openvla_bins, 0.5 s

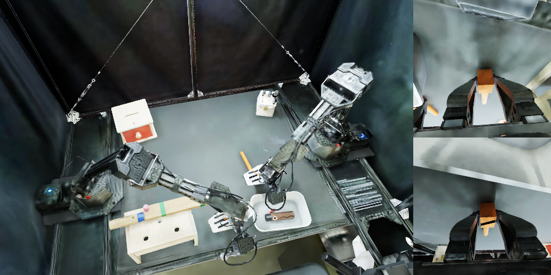R 193 157 998, -11 35 93, -94 27 -21, 25. L 66 282 901, -11 40 91, -91 33 -26, 26. Camera 905, -1 -61 -79

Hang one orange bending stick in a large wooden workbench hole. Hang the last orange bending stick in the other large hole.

113 100 73 97 129 167 38 135 77 56 125 129 114 41
